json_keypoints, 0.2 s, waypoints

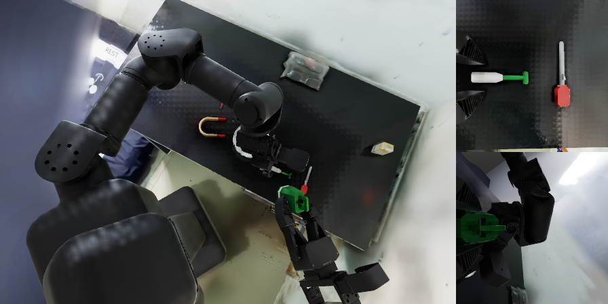R 353 -41 272, 18 97 -18, 86 -25 -45, 40. L 414 53 28, 21 -27 -94, -80 -60 0, 33. Camera 228 19 808, 11 19 -98, 87 -49 0
{"right": {"points": [331.2, -156.8, 292.9, 327.6, -33.5, 285.1, 379.1, -48.1, 258.5]}, "left": {"points": [389.5, 85.7, 140.7, 393.2, 36.7, 28.0, 435.7, 68.9, 28.0]}}

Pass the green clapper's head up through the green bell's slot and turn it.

{"right": {"points": [331.1, -156.8, 292.7, 344.6, -38.3, 276.1, 361.9, -43.3, 267.2]}, "left": {"points": [390.4, 85.5, 134.5, 394.2, 36.7, 21.8, 436.0, 68.4, 21.7]}}
